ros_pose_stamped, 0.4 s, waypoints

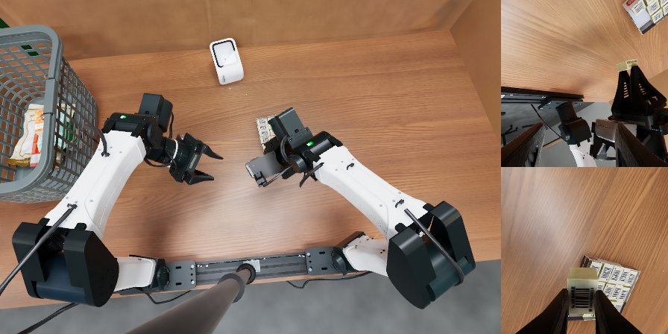R 281 -85 111, 33 27 -90, 81 41 42, 19. L 242 68 181, -14 -72 -68, 76 -52 39, 51. Camera 20 -10 824, 32 -2 -95, -9 -100 -1
right_pose: {position: {x: 0.2810, y: -0.0851, z: 0.1114}, orientation: {x: 0.504, y: 0.836, z: 0.206, w: 0.071}}
right_gripper: {position: 0.0190}
left_pose: {position: {x: 0.2418, y: 0.0677, z: 0.1813}, orientation: {x: 0.841, y: 0.366, z: -0.226, w: 0.329}}
left_gripper: {position: 0.0513}

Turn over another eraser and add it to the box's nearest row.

right_pose: {position: {x: 0.3415, y: -0.1151, z: 0.0844}, orientation: {x: 0.627, y: 0.773, z: 0.091, w: 0.037}}
right_gripper: {position: 0.0125}
left_pose: {position: {x: 0.2335, y: 0.1245, z: 0.1719}, orientation: {x: 0.860, y: 0.351, z: -0.067, w: 0.363}}
left_gripper: {position: 0.0523}
